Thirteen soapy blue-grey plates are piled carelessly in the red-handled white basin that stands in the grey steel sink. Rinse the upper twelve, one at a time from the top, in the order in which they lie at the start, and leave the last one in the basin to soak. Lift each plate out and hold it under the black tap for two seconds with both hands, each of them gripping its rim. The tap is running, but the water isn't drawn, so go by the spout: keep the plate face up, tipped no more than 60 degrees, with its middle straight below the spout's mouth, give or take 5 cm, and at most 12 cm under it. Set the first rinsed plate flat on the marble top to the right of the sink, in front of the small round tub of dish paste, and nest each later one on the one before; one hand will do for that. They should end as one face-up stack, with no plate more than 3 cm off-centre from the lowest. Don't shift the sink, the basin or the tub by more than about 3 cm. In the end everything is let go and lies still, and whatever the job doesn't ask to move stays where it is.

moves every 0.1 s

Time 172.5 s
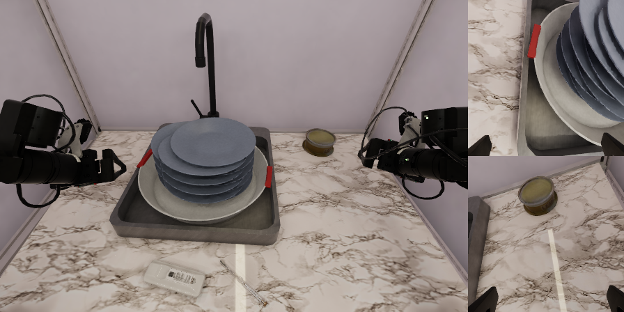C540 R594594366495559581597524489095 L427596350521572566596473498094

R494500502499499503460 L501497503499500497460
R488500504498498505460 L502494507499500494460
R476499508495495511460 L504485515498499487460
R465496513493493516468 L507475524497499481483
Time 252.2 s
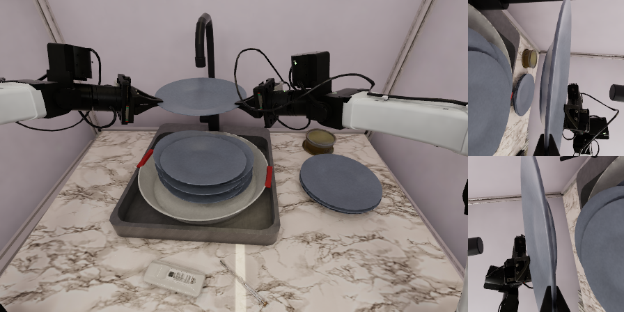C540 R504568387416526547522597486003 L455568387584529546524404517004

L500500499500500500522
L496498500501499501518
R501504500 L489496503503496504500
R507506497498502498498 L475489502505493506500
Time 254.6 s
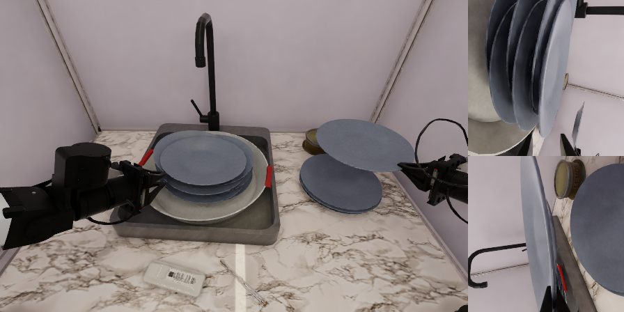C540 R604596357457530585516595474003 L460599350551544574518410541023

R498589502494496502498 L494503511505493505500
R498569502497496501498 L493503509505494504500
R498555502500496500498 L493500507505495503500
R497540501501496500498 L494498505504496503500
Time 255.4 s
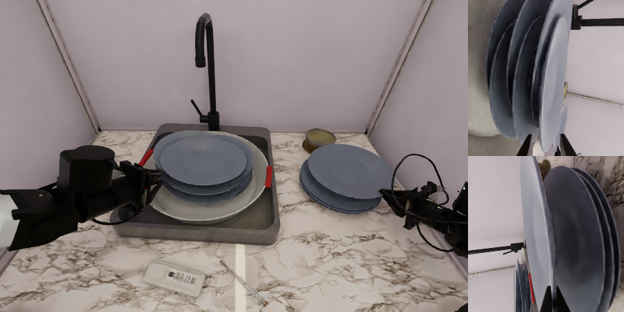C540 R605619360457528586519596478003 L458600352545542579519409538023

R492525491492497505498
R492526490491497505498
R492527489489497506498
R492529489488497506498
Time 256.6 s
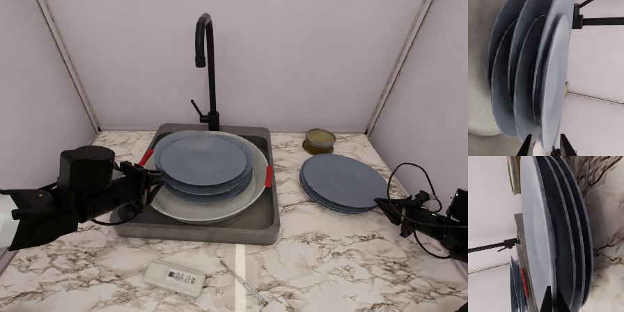C540 R603625357453533582515594470003 L459601352545543578519410538023

R501498501 L501498501
R501498502 L501498501
R501498502
R501498502
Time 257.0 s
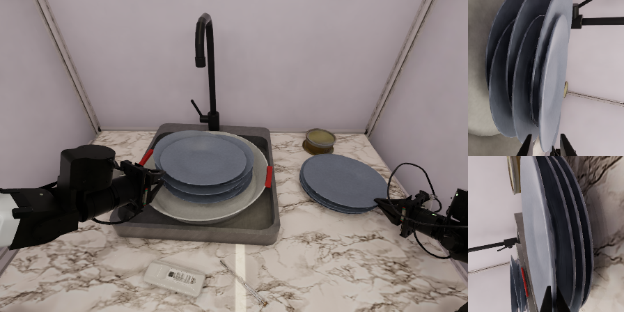C540 R603625357453533582515594470003 L459600352545543578519410538023

R501498502
R501498502
R501498502
R501498501501501500522 L501500501
R502498501501501500522 L503502502
R502498501499501498518 L507504505499500501500
R502502501494502498500 L510505507499500502500
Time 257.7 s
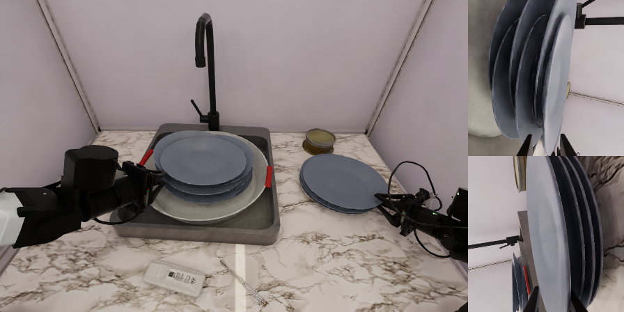C540 R602624358451531582516595473023 L459602353545544578520410539023

R502503501489502495500 L513504510499501501500
R502504501484503492500 L515505510498501502500
R502508499476503488500 L516504509
R500511496469503485500 L517503508499502501500
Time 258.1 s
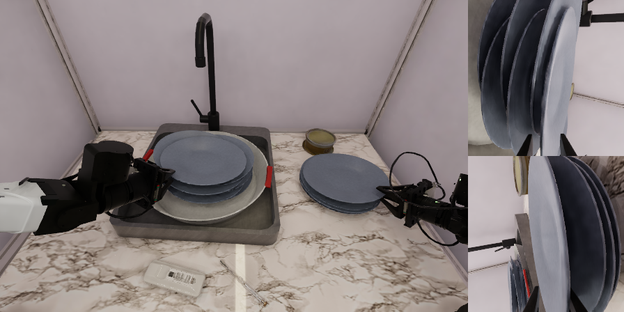C540 R603618361454540580523592468023 L463604357545547576522412541023

R500516493465503484500 L514502505
R500521487462504484500 L510502503
R505524473467504488500 L507500500
R511522461474504491500 L505498499
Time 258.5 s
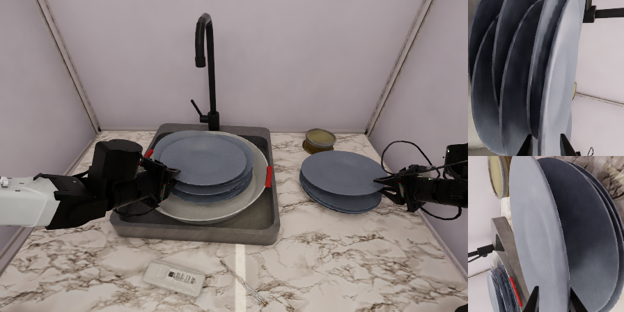C540 R602616363460561569534579449023 L466605358545548575524413542023

R514518457481504494500 L503497499
R514512462487503496500 L503497499
R511512470489502497500 L503498499
R506518473488501499500 L503498499
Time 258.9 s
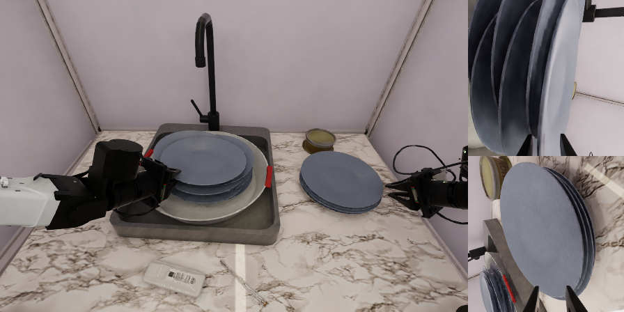C540 R607614357465565568536576446023 L466605358545548575524412542023

R501521476487501500500 L502498499
R499519480489500501500 L501498500
R498518482490501501500 L500498501
R498517483490501501500 L500498501
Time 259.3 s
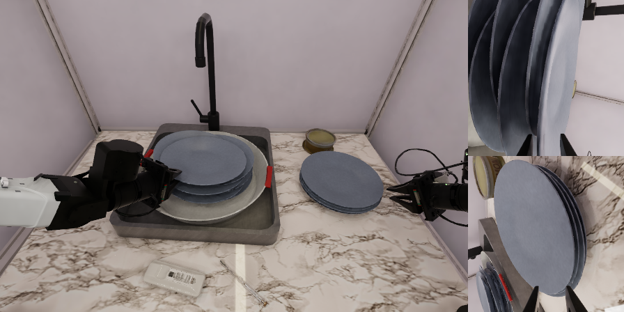C540 R607615355465566566536575445023 L467605358546548575524412542023

R498517484490501500500 L500498501
R498517484490501501500
R499516485491501500500
R500514488493501500500
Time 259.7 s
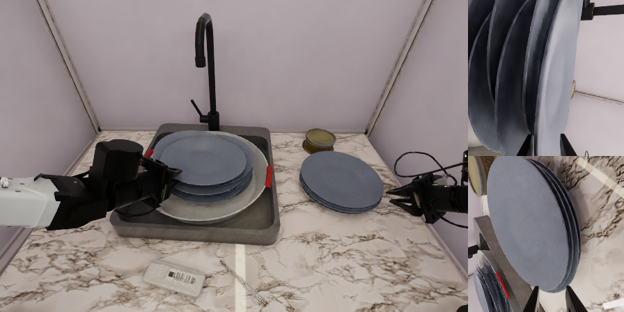C540 R606617353464569563536573442023 L467604358546548575524412541023

R501511491494501499500
R501509493496501499500
R501506496
R501504498
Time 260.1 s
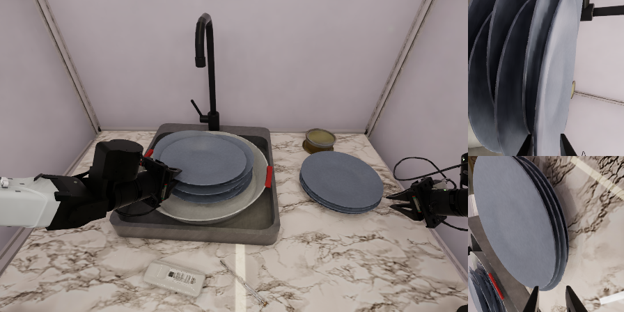C540 R606619351465572560536570438023 L467604358545547575523412541023

hold
hold
hold
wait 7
R500494502501500501514 L500500500500500500476
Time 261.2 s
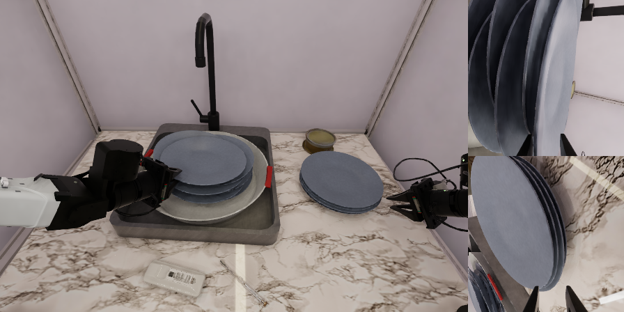C540 R607619351465572560536569438025 L467604358545548575523412541018

R500489501501500501514 L500500500500500500476
R499474501502499501510 L500500500500500500488
R499459502503498502500 L499504498
R498433503505496503500 L499504498
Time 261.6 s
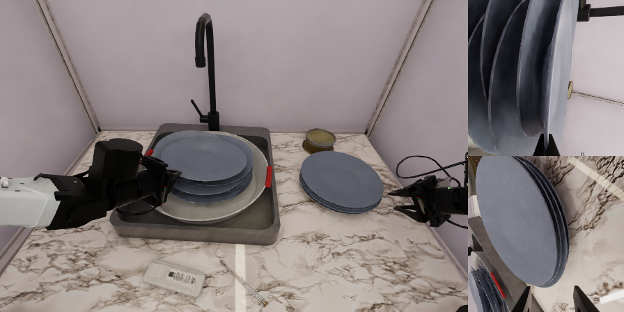C540 R607614351465571561536570438037 L467603358546546576522411540003

R497416503507495504500 L499504498
R483411503506492506500 L499500498
R468414502505490508500 L499497498
R443434506503487511500 L499483500500501501498
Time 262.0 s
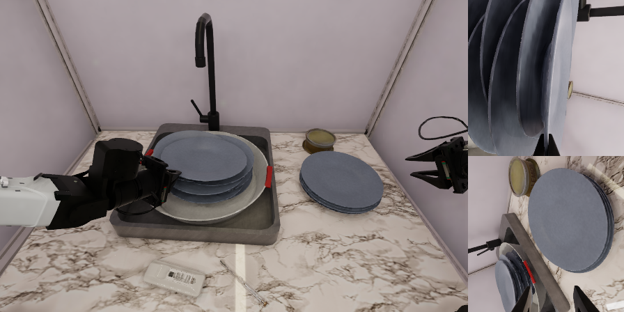C540 R606588356462564567539577449037 L467603358545546576522411541003

R423450512503485513500 L498470501500502501498
R411464517503486514500 L493456513503509498498
R412466523505488514500 L488445525506516495498
R417462532508491513500 L484437541511524490498
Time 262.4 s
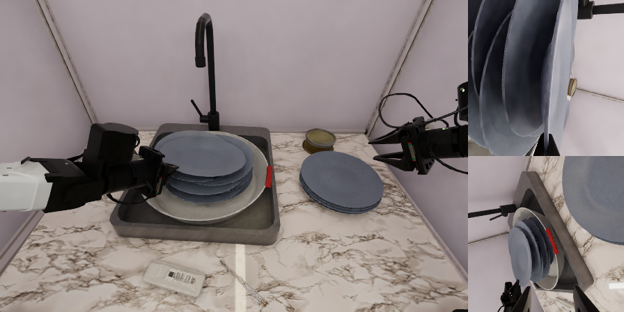C540 R579580358443558558540581458037 L464599362549552570526415545003

R421461540510493512500 L485430551515530487498
R421461543510494511500 L492425554519535485498
R420459543511495511500 L500422552522540483498
R419457542512494512500 L506420537523539484498
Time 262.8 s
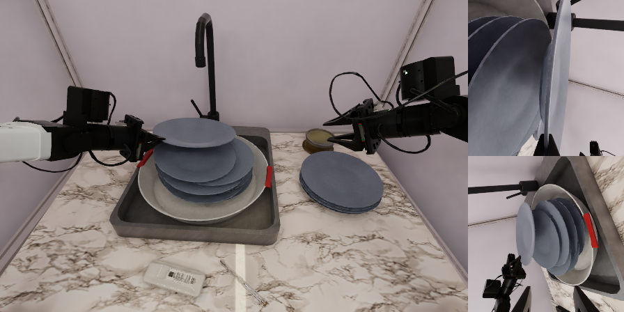C540 R554574368432550554538587468037 L454591381565546560525412540003

R418457541513494512500 L509419524523535486498
R423459540512495512500 L511425507521528489498
R427461538511496511500 L512431498519521491498
R440466534508498509500 L511443492516516493498
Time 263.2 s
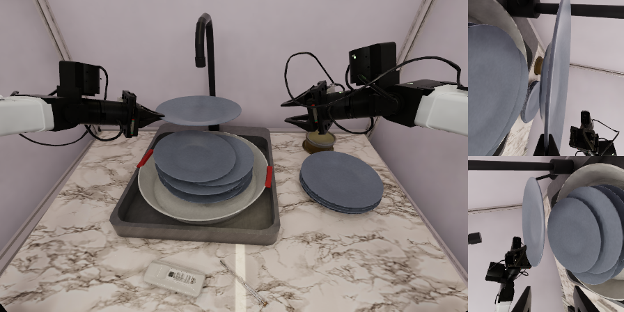C540 R530567378423539550533592478037 L454579387579536550524407529003

R450470530507499507500 L508453493514512494498
R464476524505501505500 L505459495514509495498
R472481519503502504500 L504462496514508496498
R480485513502502503500 L504462498515508496498
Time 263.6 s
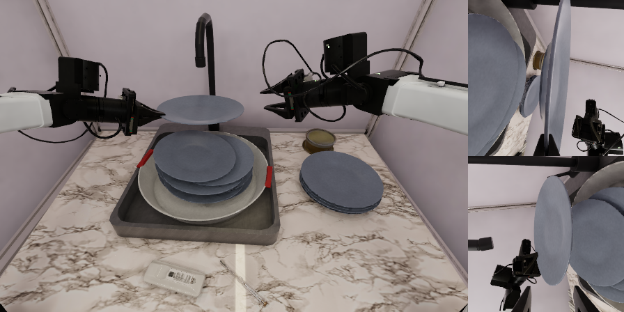C540 R520563384421535551531594482037 L455578386580536547524408530003

R485487510502502503500 L504461498515508495498
R489489506501502502500 L504459499516507495498
R491490504 L504460499516507495498
R492490503 L505461499515507495498
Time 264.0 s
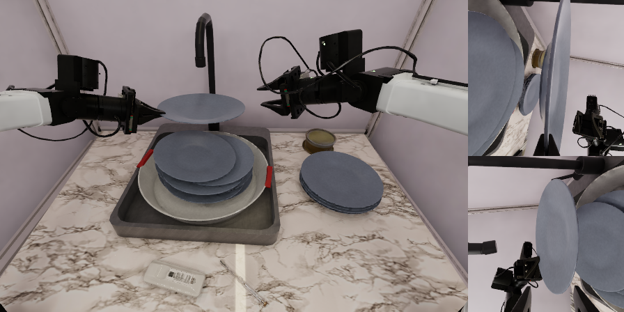C540 R518562386422534552530594483037 L456575386582535546524407527003

R492491502 L504466499514506496498
R492493502 L502474499511504496498
R492493502 L500482500508502497498
R493495501 L499489500505500499498
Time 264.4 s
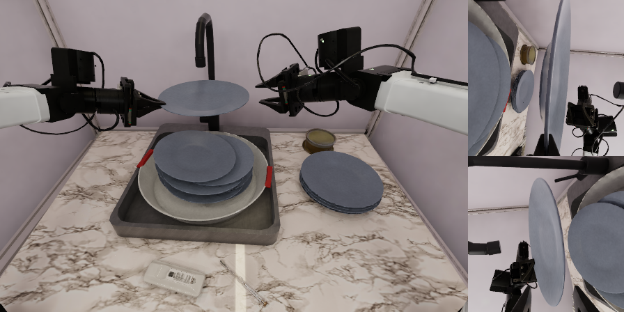C540 R517560386422533552529594484037 L457569386585527545522404517003

R496497500 L498493500503499500498
L498497499
L498498499
L498498499
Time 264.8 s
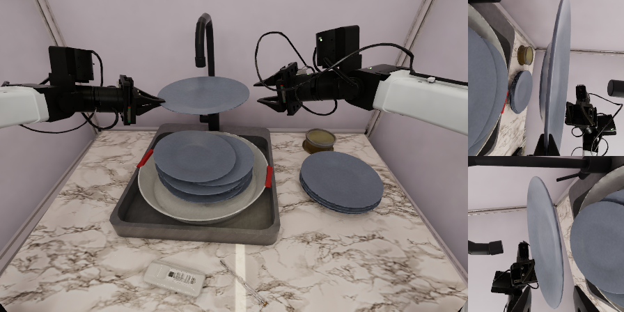C540 R516560386422533553528594483037 L457568386585526545521403515003

hold
L499503500
L499505501
L499506502
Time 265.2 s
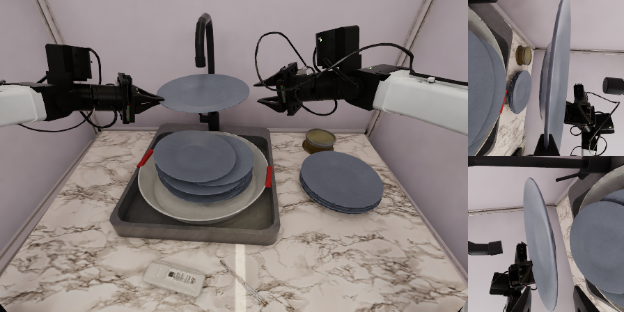C540 R516560386422533553528594483037 L457566386585525545521403514003

L499506502
L499506501
L500506501
L500505500
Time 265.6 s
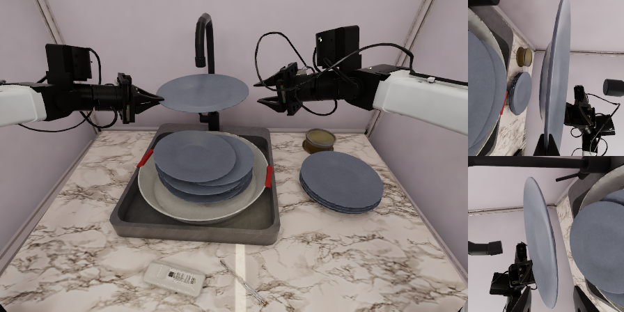C540 R516560386422533553528594483037 L457567386585526546521403514003

L500505500
L500505500
L501505499
R498501500 L501505499
R496503501500499500500 L500505499
R491506501500498500500 L500504500
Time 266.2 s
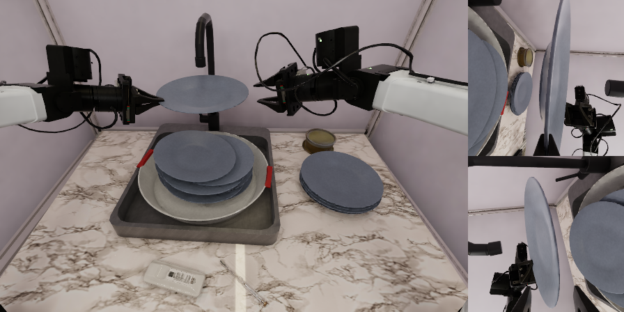C540 R516561387422533553528594482037 L456567386585526546522404515003

R486508502499497500500 L501502500
R479510501499496500500
R474510500499495500500
R475511499499495500500
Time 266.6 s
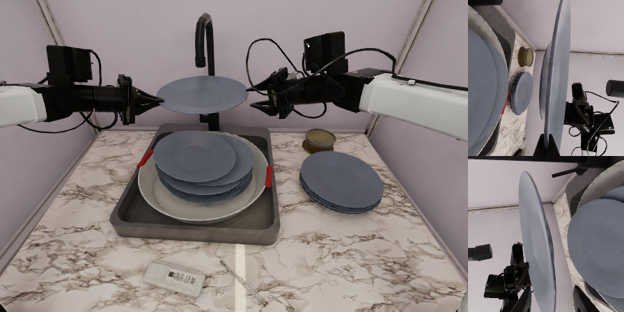C540 R511564388421535550530594482037 L456568386585526546522404515003

R478510499499496500500
R484507499500497500500
R488503500
R492499499
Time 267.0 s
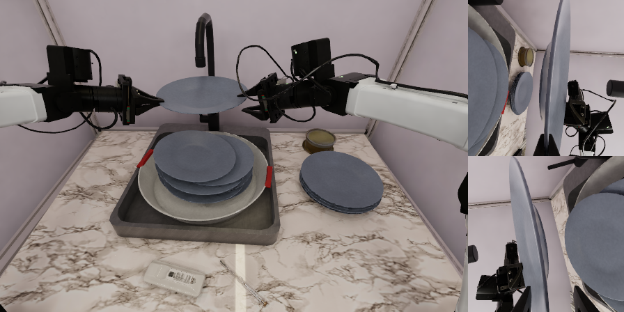C540 R506568388420536547531593481037 L456568386585527546522404516003

R495497499
R496497498
R497497498
R497497498
R497497498
R497497498
R497497499
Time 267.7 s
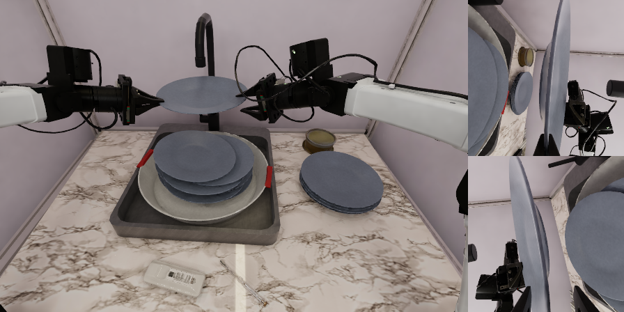C540 R505568388420536547531593481037 L456568386585527546522404516003

R498497500
R499497500
R500498501
hold
